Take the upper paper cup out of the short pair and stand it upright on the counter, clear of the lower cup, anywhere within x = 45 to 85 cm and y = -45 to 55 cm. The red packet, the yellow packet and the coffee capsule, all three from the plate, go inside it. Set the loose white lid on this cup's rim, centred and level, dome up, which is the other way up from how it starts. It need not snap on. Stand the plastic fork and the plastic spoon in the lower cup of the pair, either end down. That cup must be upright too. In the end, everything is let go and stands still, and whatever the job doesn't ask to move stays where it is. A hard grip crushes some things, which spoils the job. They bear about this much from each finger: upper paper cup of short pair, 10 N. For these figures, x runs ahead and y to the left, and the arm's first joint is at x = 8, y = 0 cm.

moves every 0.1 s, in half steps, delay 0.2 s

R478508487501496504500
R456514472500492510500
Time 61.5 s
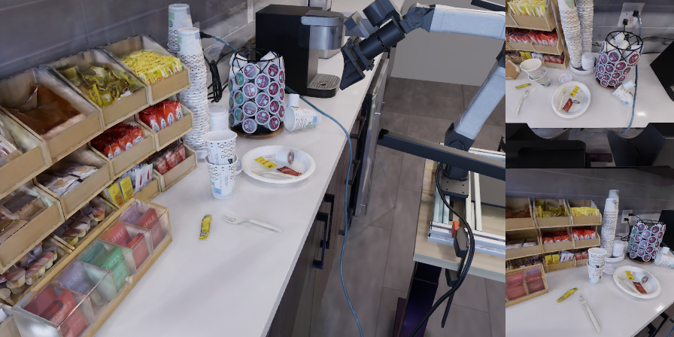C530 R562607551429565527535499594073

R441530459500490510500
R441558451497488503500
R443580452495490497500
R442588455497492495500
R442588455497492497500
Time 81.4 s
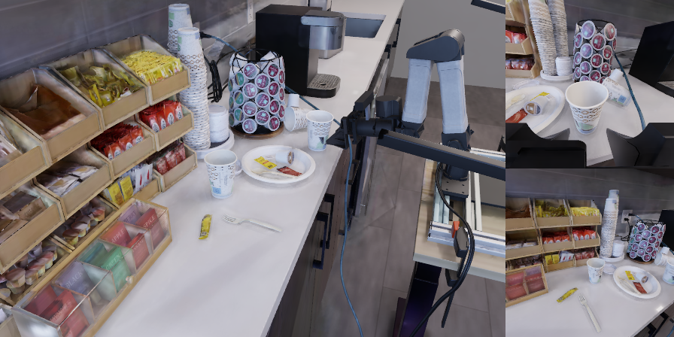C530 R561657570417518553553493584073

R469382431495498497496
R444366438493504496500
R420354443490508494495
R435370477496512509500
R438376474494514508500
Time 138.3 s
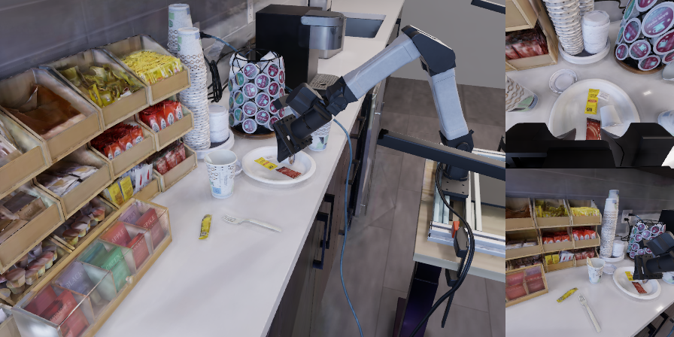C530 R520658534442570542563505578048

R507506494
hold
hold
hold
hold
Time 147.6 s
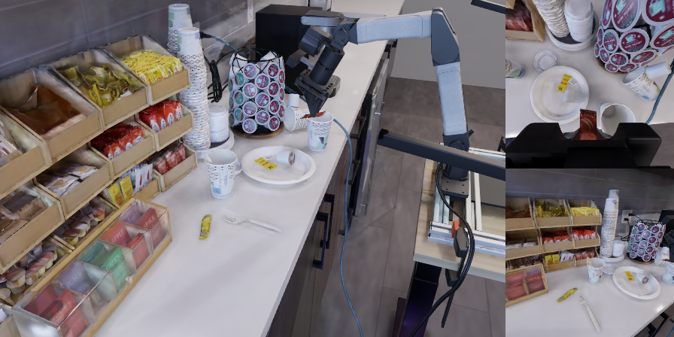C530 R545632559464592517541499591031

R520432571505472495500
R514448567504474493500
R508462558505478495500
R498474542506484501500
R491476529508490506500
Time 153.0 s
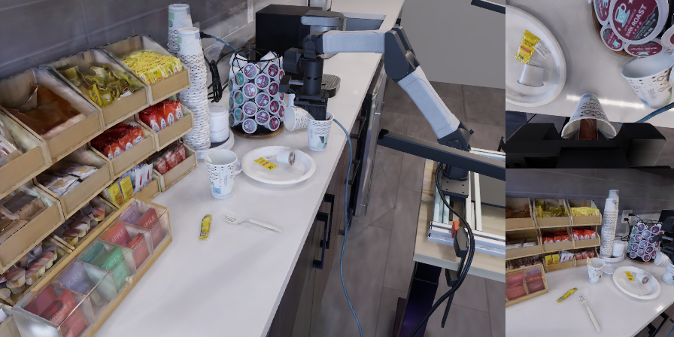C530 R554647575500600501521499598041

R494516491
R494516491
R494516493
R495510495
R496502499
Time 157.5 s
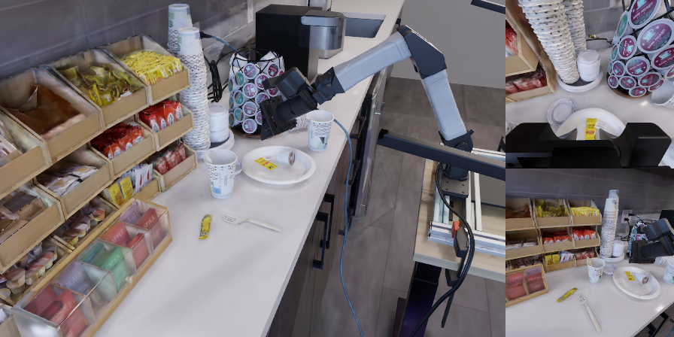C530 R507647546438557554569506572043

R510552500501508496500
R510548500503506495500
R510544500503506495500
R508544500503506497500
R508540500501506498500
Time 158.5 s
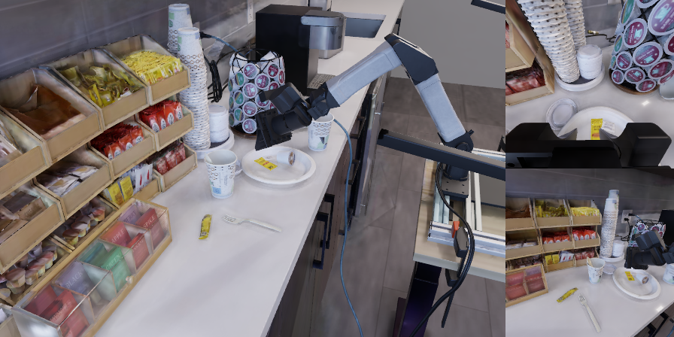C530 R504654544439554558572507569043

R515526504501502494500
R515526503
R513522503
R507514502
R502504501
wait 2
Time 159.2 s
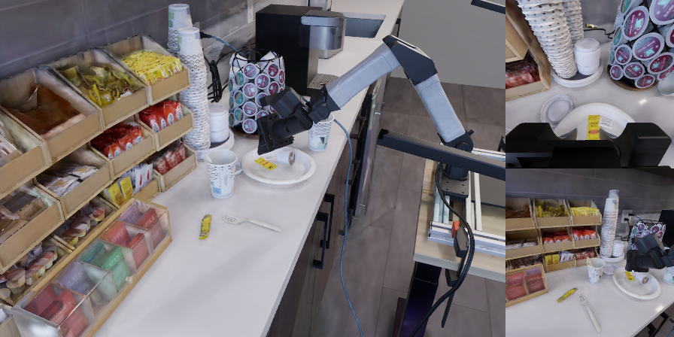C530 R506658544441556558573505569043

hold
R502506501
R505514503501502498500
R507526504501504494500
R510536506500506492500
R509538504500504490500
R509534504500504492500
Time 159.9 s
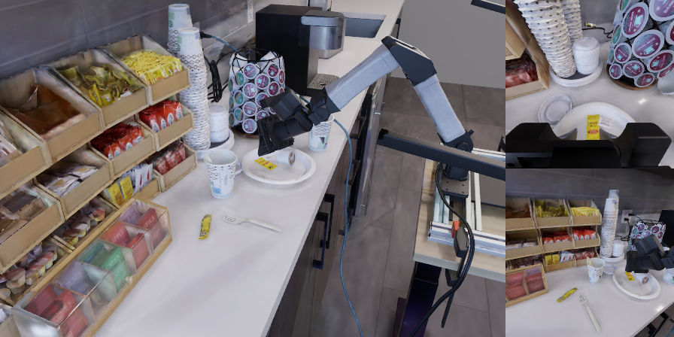C530 R506660545442556559573504568043

R507526504500502492500
R507522502501502494500
R505516503
R507518502
R506524501499500494500
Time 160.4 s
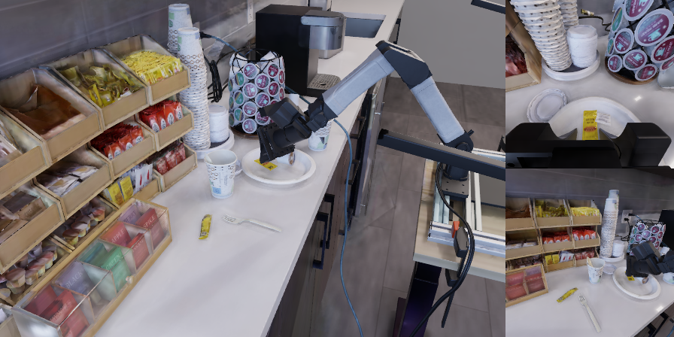C530 R508665545445558560575501566043

R508528500498500492500
R510534498498498492500
R514538497498498492500
R516542496498498492500
R517542496498498490500
R519542493497498488500
R519542493497498488495
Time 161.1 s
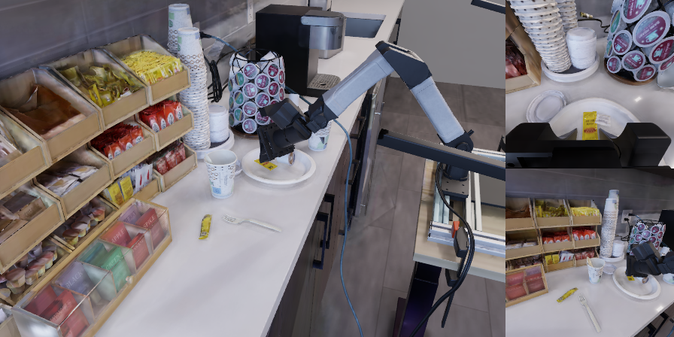C530 R507665546445556562575502566043

R519542493497498488495
R519542493497498488500
R515536494498498490500
R505514495
R505512495497496497500
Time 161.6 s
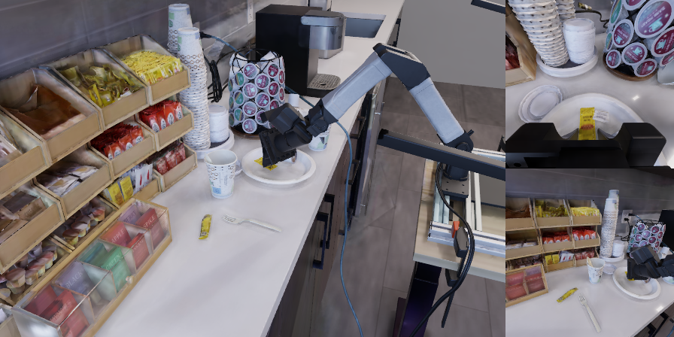C530 R509669546447558562576500565037

R505512495
R505512495
R505512495
R505510497
R505510497
R505510497
R505510497497498497495
R505510497499498496495
R503510497499498496495
R503510495
R503510495
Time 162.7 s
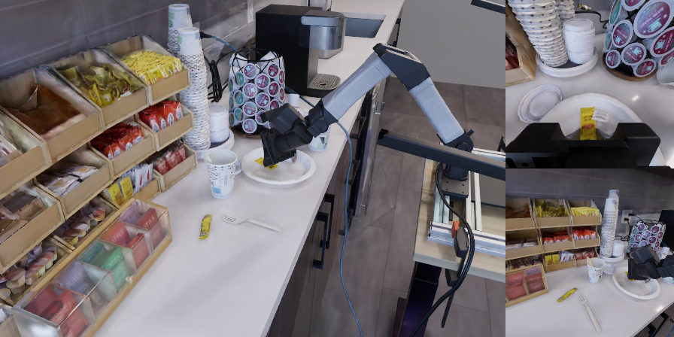C530 R509669546447558562576499565030

R503510495
R503510495497498497496
R503508495
R503508495
R501506496
R501506496
R499506496498498499495
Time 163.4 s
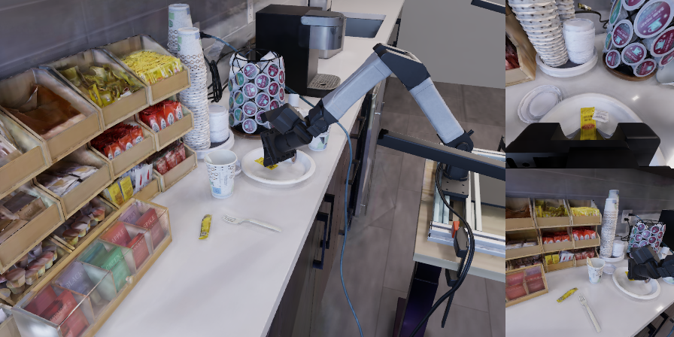C530 R509669546447558562576499565030

R501508496498498499508
R499506496
R501506496
R501506496
R501506496
R499506496
R501506496
R499506496
R499506496
R499506496
R499506496
R499506496
R499506496
R499506496
R500506498
R501506496
R501506496
R500502498
R500498500500500500500
R496486499500500502500
R493472498499500506500
R489460497500500508500
R485446496501500512500
R475414492500500518500
R466382488500500527500
R477346499497494523500
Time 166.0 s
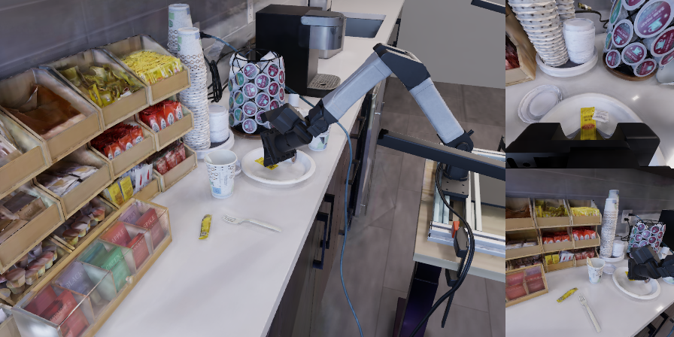C530 R510669546447558562576499566029

R472348505500496527500
R464350511502500533500
R469328524503498530500
R474342527505500528500
R464346531508502533500
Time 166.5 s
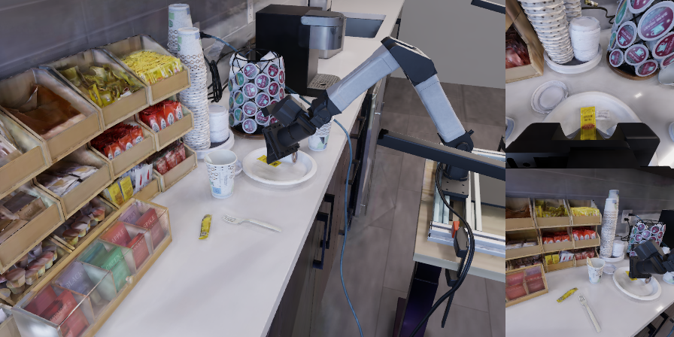C530 R512664542446564555571500570029

R456352531509506537500
R458366529510506534500
R484346543506498523500
R484346545508498523500
R479354540506500525500
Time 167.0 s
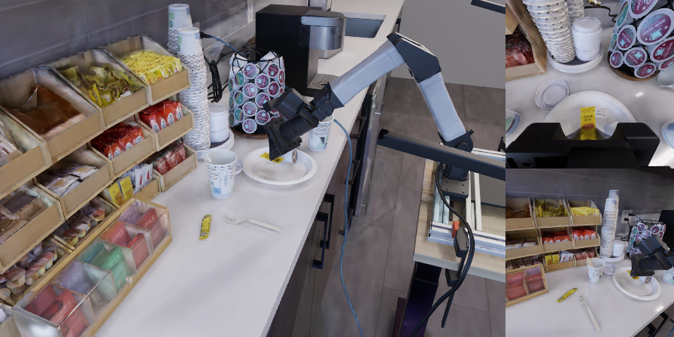C530 R514661542446567551569500572029

R493358539504492516500
R526366541500482500500
R540352556499474494500
R512354551502482510500
R509350547503478512500
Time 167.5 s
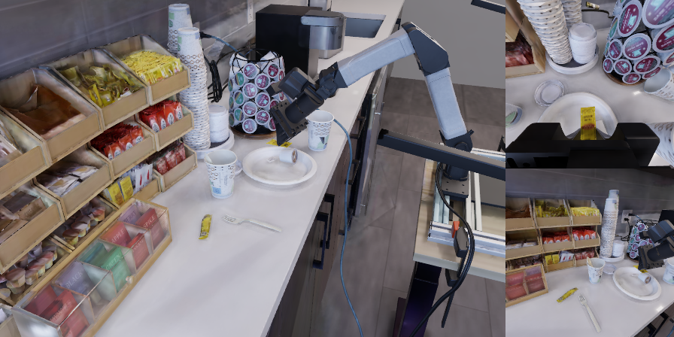C530 R521650548450574545564497577029

R529362542500472502500
R544370545499470496500
R541368558500472500500
R526376549504476507500
R528384547506474507500
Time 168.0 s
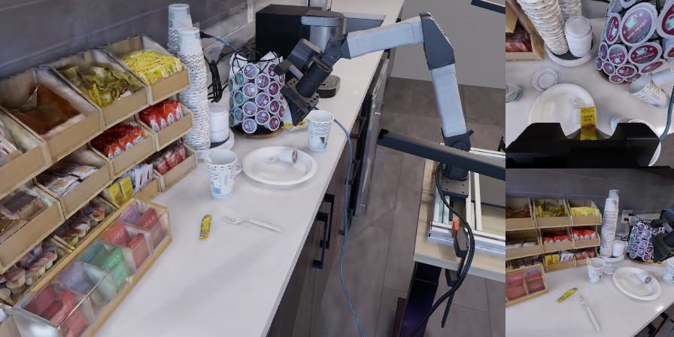C530 R532638556457585531552496585029

R538394544504472501500
R534402547507474502500
R534410555509474502500
R544424555507472496500
R540436552507476496500
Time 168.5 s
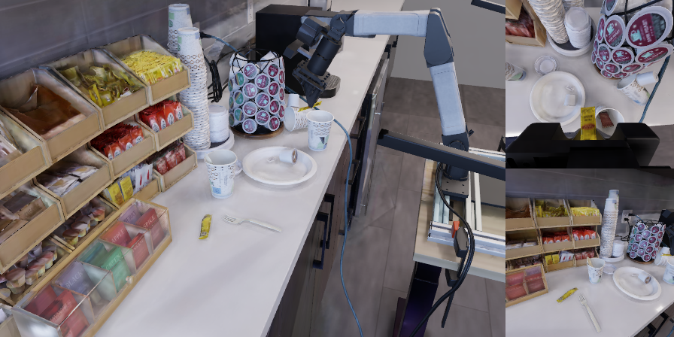C530 R543626563463591518538498592029

R528466557504478493500
R523490550503480489500
R515500546503482489500
R503502536505488495500
R491496531508492500500
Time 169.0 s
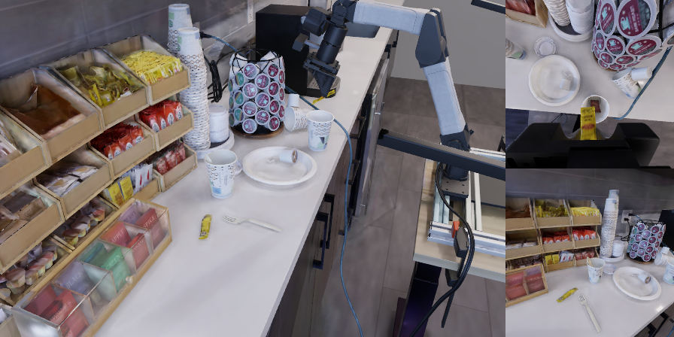C530 R554623569473596507525501597029

R488492528509496504500
R490490525509498504500
R490490525511500503500
R490490527511502503500
R490490527511502503500
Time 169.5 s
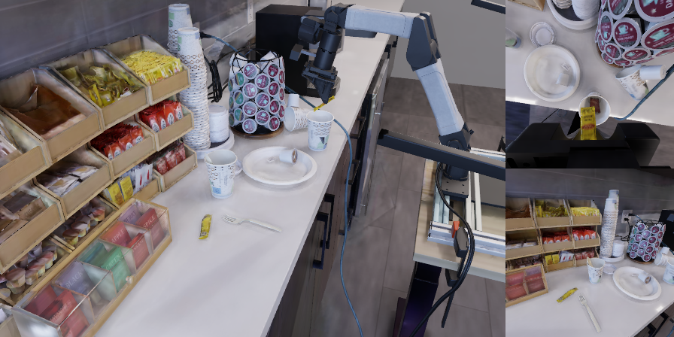C530 R554628571478598501520503598029

R490490527511502503500
R490484527511502503500
R492478527512502505500
R492474527514502507500
R492472527515502509500
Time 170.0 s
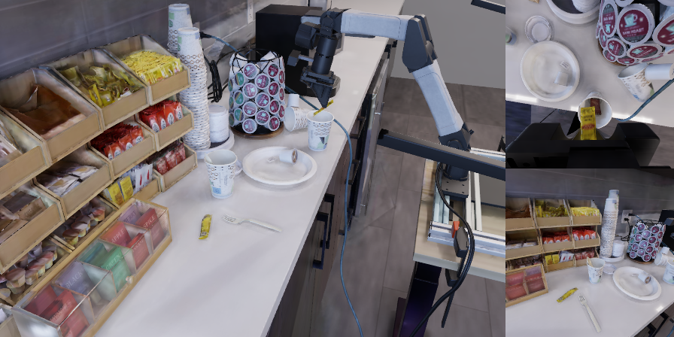C530 R554631571481598499520504598029

R492472527515502509500
R494472524515502509500
R494474524514502507500
R497476519512502505500
R497480515509500504500
R502488508
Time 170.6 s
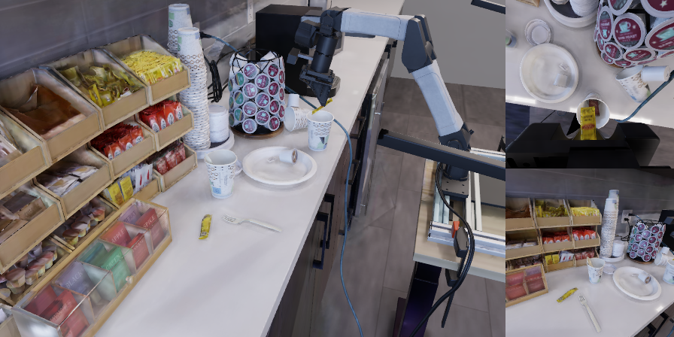C530 R553630573479598502521503598029

R500492502
R500494500
R500494498
R500494498
R501494498
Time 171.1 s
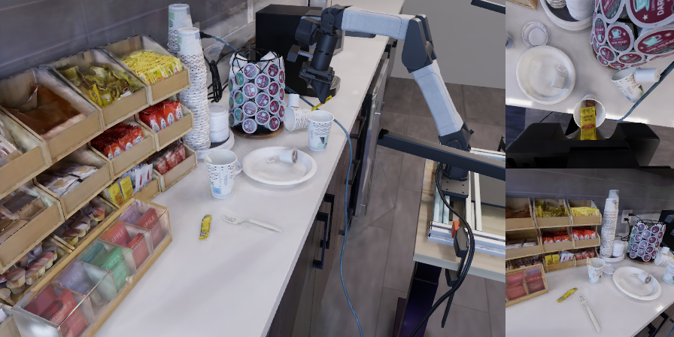C530 R553629574479598505521500598029

R501494498
R501494498
R500496498
hold
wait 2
R501514496497500495500
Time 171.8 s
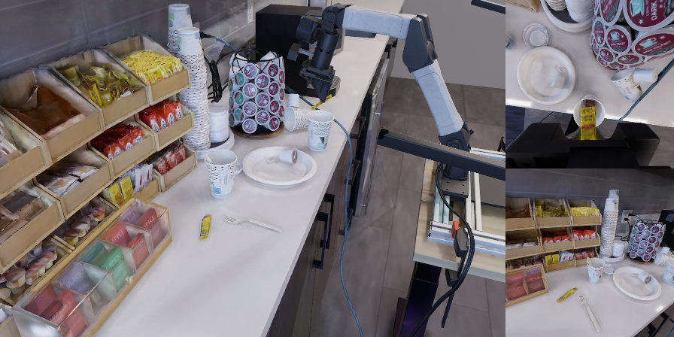C530 R553628574478597505521499598029

R501528496497500488500
R503550495495500479500
R505574495492500469500
R506594499491500463500
R507600494489500464500
R504580493493500471500
R502562491495500479500
R500554492496500484500
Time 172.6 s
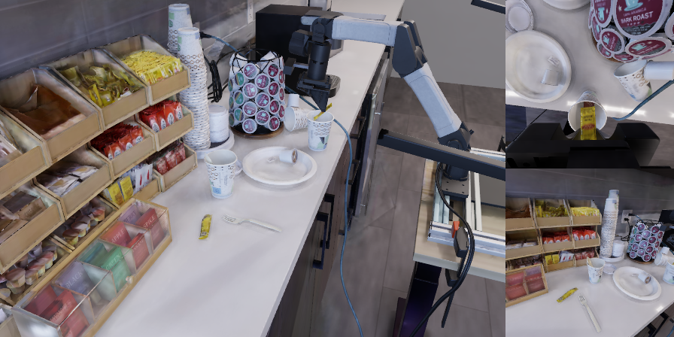C530 R554637575492600502521500598029

R500554492496500484500
R503556489494500485500
R502560489494500485500
R503562487494500485500
R508568484492500483500
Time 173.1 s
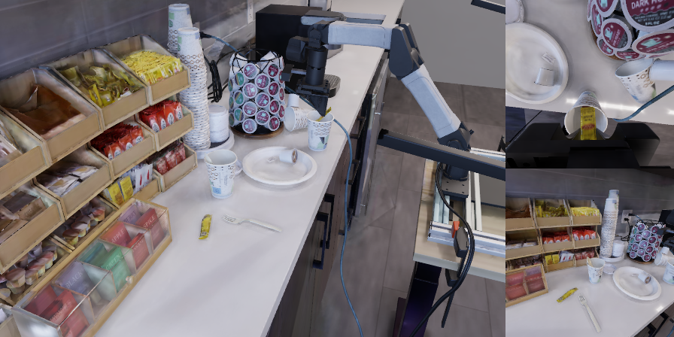C530 R554640576494600503520498598029

R510572481492500483500
R510566481492500483500
R510554481492500483514
R508548484492500485510
R508548484492500485500
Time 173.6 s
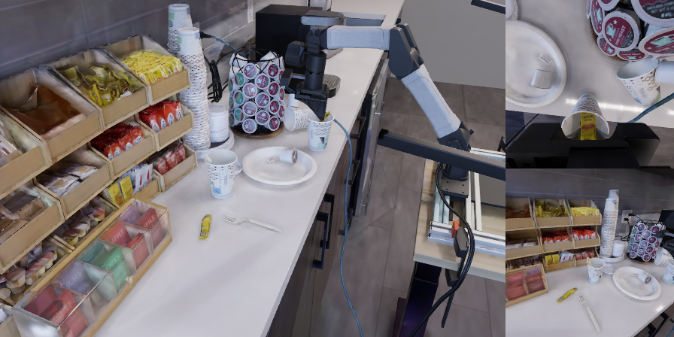C530 R554644576495600503520498598032

R508548484492500485500
R508548484492500485500
R509542485495500487500
R506528490496502491500
R501510498
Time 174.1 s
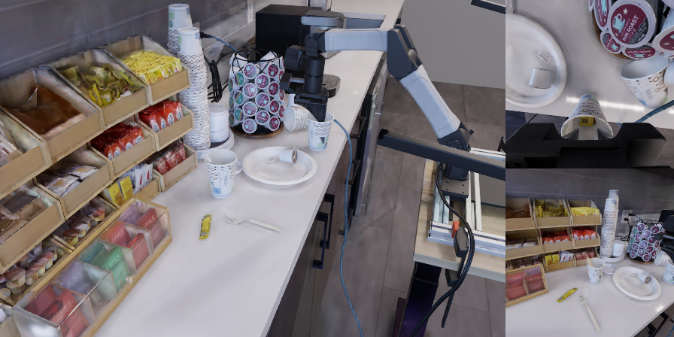C530 R554647575499600501520499598037

hold
R499496502
R499496502
R499496502
R499496502
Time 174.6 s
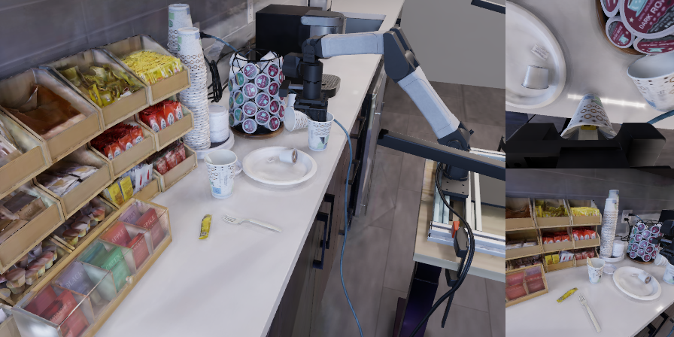C530 R555650574502600500521500598037

R498496500
R499496502
R499496502
R499496502
R499496502
R499496502
R499496502
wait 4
R500474500504500507500
R500448500508498515500
R500404498514500523500
R501362498519500535500
R481356472519504536500
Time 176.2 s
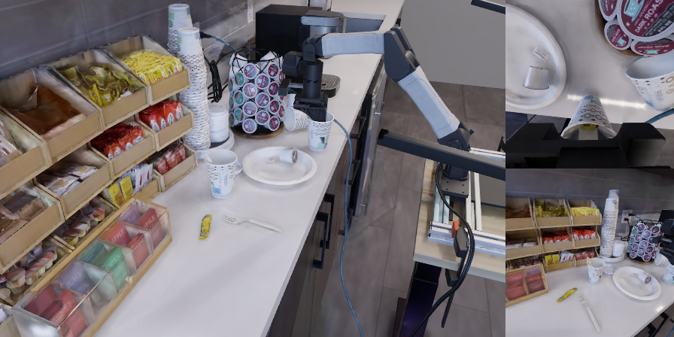C530 R554648574500600501521499598037

R460372446514506532500
R445418425507508521509
R441454418501510514509
R444476423498514509500
R464494455499514502500
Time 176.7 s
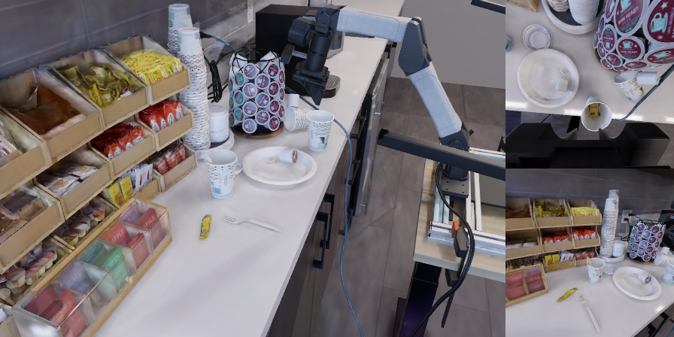C530 R547626567480597511522494597044

R465524459496514501506
R465542457497516503506
R457550449497516505500
R473572447494514499505
R483580457496514499505
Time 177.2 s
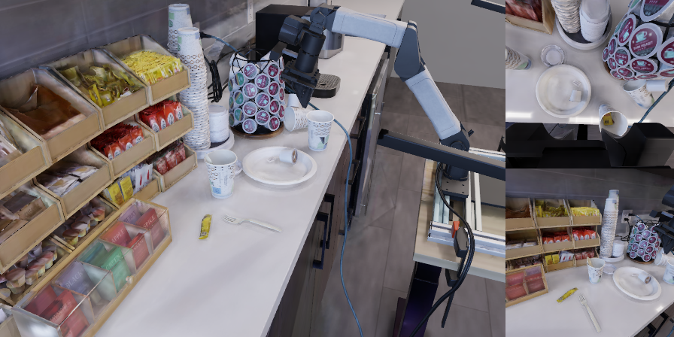C530 R537626557474596512529496596052

R497582470495514497500
R507548478498512499500
R505530480499508502505
R504522483499506504505
R506520482499506504500
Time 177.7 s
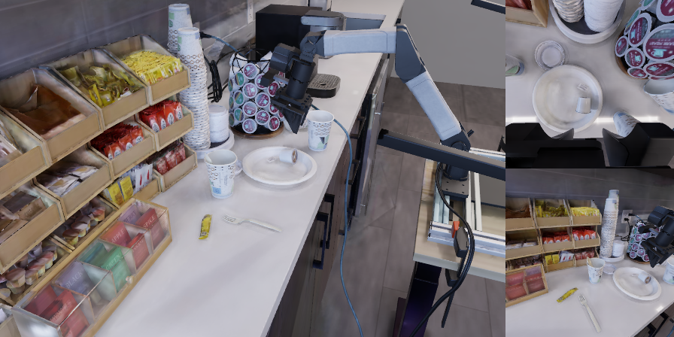C530 R531643551476596511536498593057

R506512484499504504500
R506504484501504506500
R505500486501502506500
R507498486
R507496486501502504500
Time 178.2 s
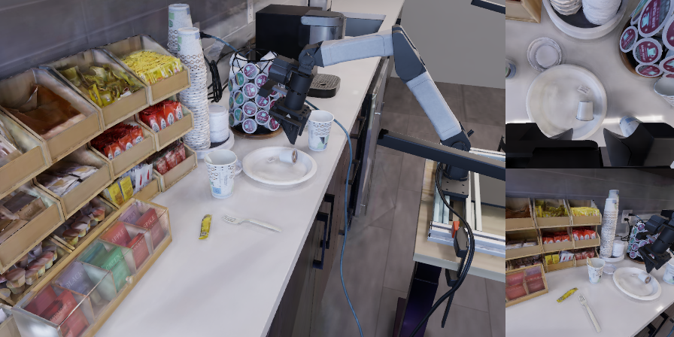C530 R530650550476596512539499592060

R507496486
R505498486499502504500
R507494488
R510490489
R510488489
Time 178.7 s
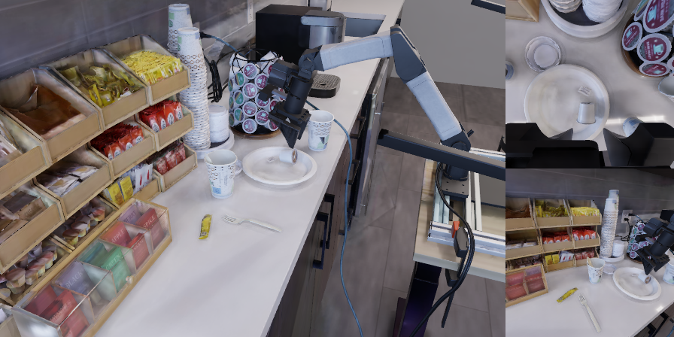C530 R530653549475596512540499592060

R508486490
R508486490
R508486490
R506484490
R500486492
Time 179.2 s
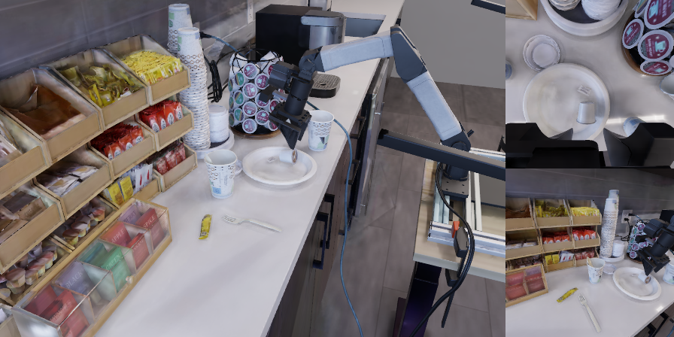C530 R531653549475596512541499591060

R499492494
hold
R501504498
hold
hold
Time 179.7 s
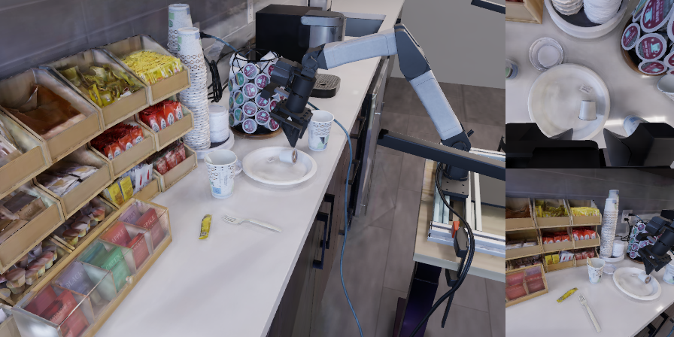C530 R531651548473596512540499591060

hold
R497512503
R491524504
R485540508
R486554510
R490562509501500494500
R496572507500500490500
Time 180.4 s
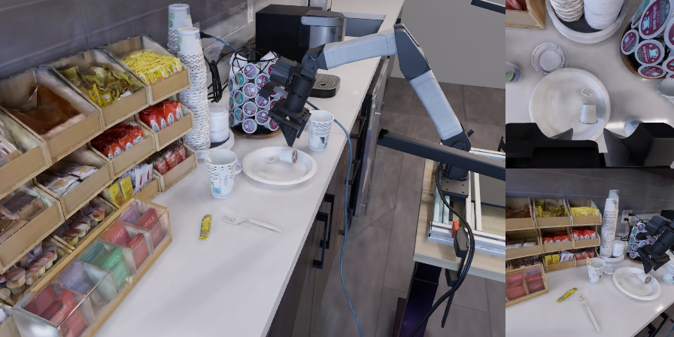C530 R528651549470594513541500591060

R500572508497500488500
R500568508497500488500
R502560508497500488500
R502556510498500490500
R500554510498500492500
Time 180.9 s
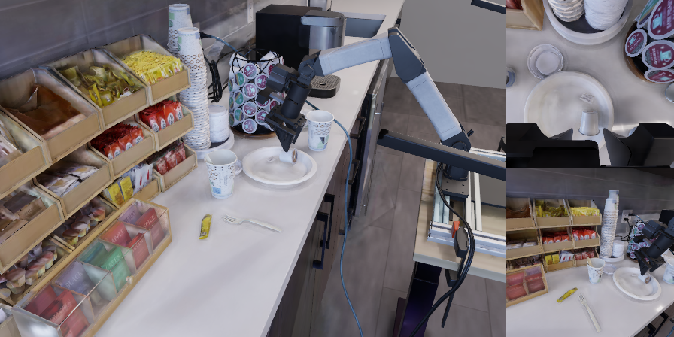C530 R526657549469594513541500591060

R498554511498500492500
R502558510499500488500
R506556507497500488500
R504546507498500490500
R502536508498500492500
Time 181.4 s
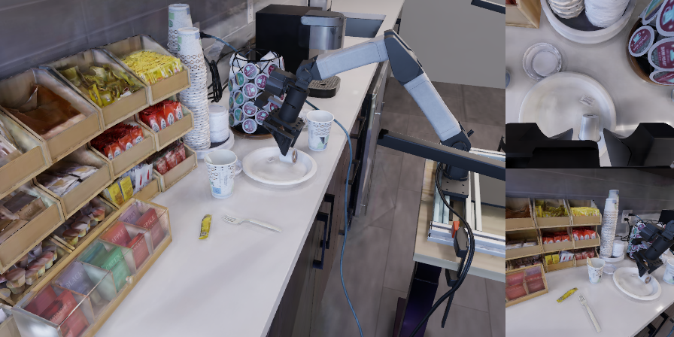C530 R525660549470594513541500591060

R502534508499500494495
R502534508499500494495
R502534508498500492493
R505530505498498492493
R501518506499498496493
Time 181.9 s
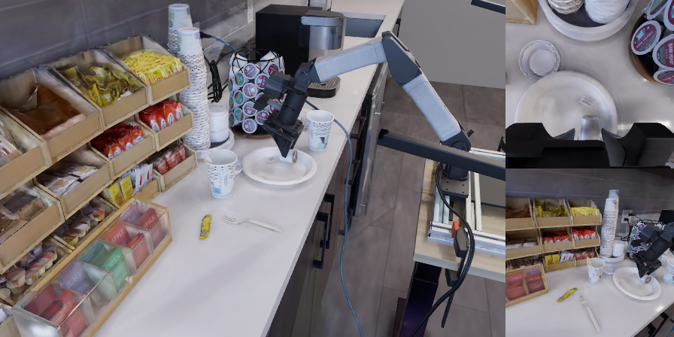C530 R525662550471595513541500591053

R498498507500500500493
R496490507500500502495
R496490507500500502493
R497490505500500502493
R499494502500500502495
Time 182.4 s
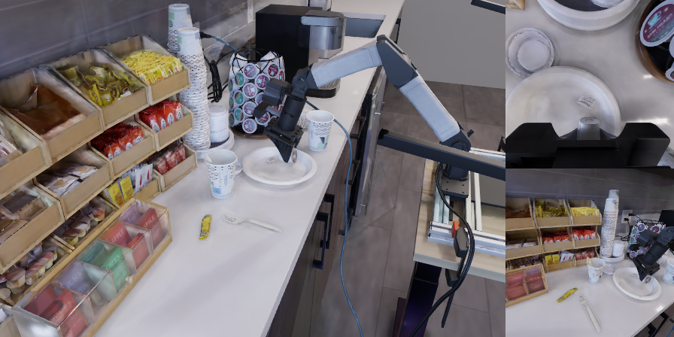C530 R525666550474596512540499592040

R500496500500500500507
R500496498
R498496500
hold
hold
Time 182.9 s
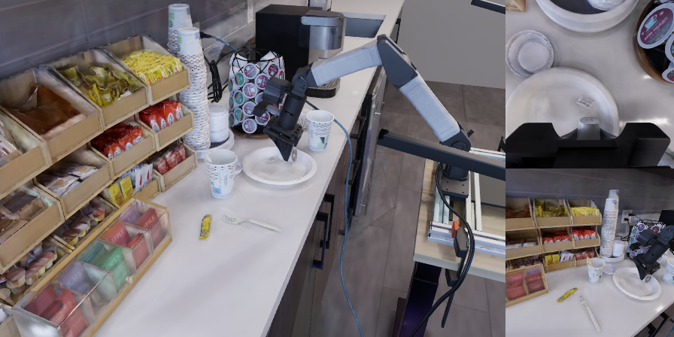C530 R525666550473596512540499592040

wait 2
R498476500501500506500
R494452501503500512500
R490410502505500521500
R487368505508500531500
R512344507510496531500
R539344509508492525500
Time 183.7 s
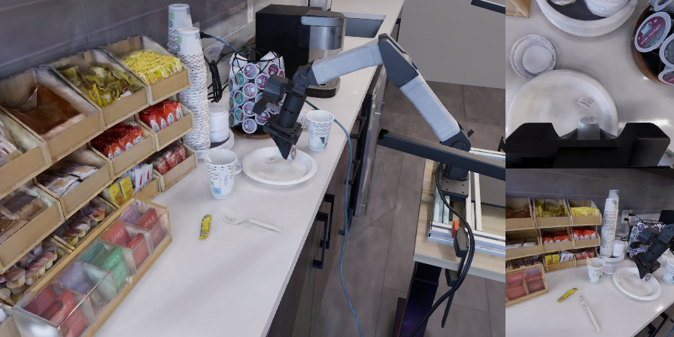C530 R524662550470595513540500592040

R578374516507488511500
R600408523506486499500
R603430541506484492500
R596436555506480492500
R579442561505480497500
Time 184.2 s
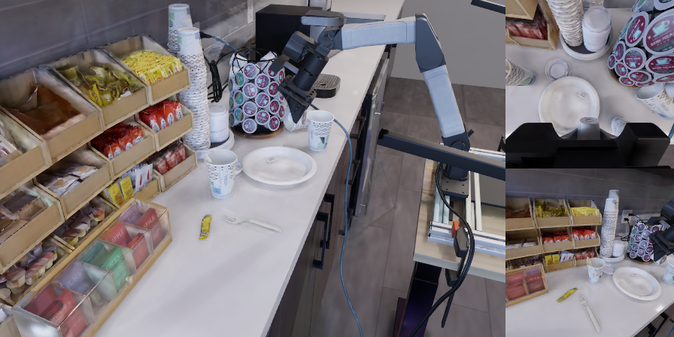C530 R533634555459590515536500593040

R562442561506480499500
R544438555507480504500
R531450552507482502500
R528470547504484499500
R522488540501486496500
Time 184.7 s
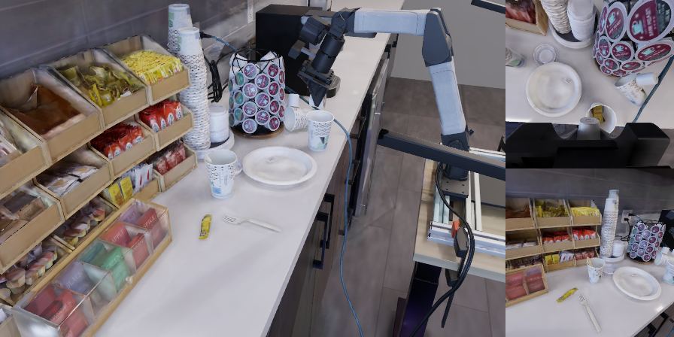C530 R548627568465593513528498596040

R510514524499488494500
R499532513496492491500
R496536501494494491500
R496530499494496493500
R496522499497498495500
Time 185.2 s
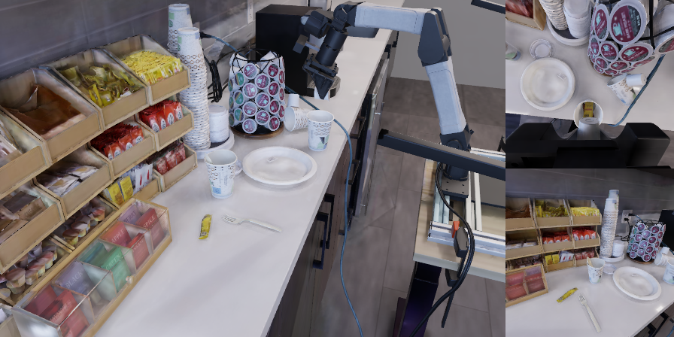C530 R552626574467594510522497597040

R498520500
R498520500497498495500
R498522500497498495500
R498520500
R498514500
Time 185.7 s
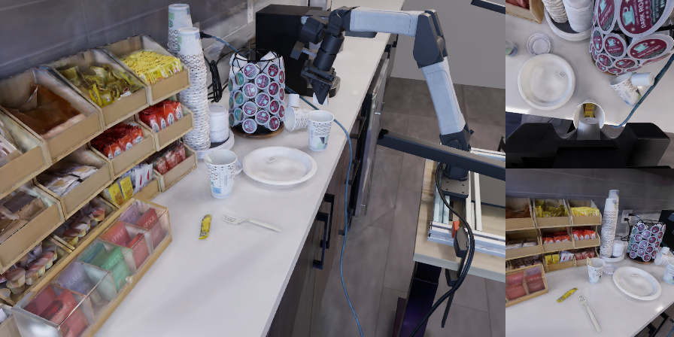C530 R551629574470595508521499598040

R498506500
R500506500
R500506500
R500506500
R500506500
R500506500
R500504500
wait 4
R500512500
R500522500
R502542500
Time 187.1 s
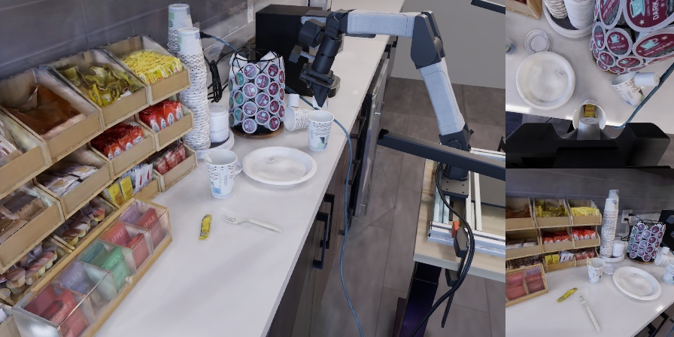C530 R551631575471595507521499598040

R509558496
R513558495
R513548495
R511532495
R509524496
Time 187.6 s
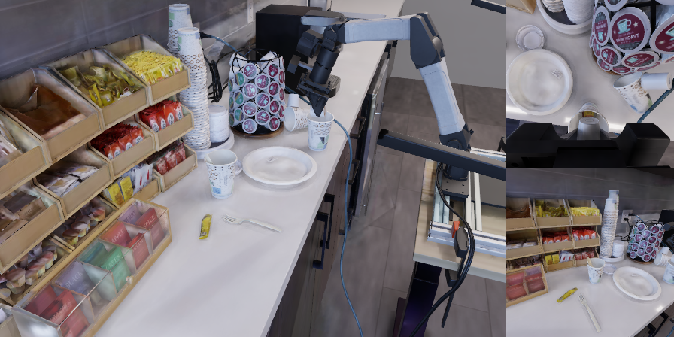C530 R550640575471595507520499598040

R509520496
R509520496
R509514496
R509512496
R509514496
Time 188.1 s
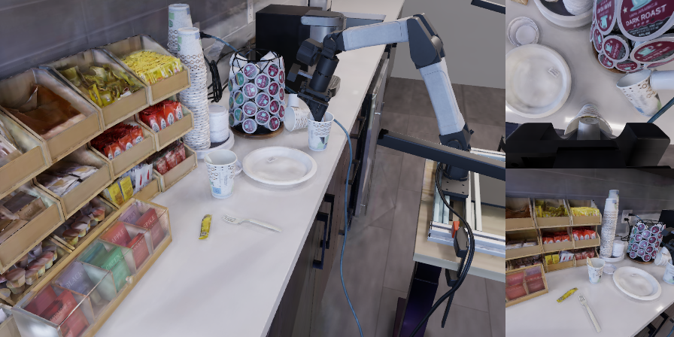C530 R550646575471596507520499598040

R509518496
R509516496
R509510496500502500514
R509506496500502498512
R509502496500502498507
